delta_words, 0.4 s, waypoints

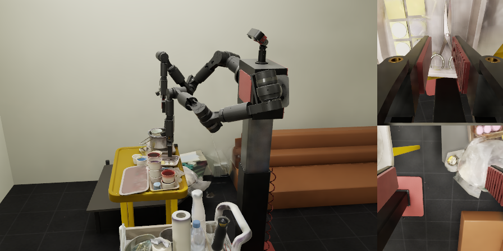R -170 696 2200, -4 100 -2, -12 1 99, 86. L -107 833 1811, -1 100 0, 7 0 100, 22. Camera 883, 0 34 94, 100 0 0

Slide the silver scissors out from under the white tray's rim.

R right 0 L left 7 down 29 away 9 tipleft 1 open 1
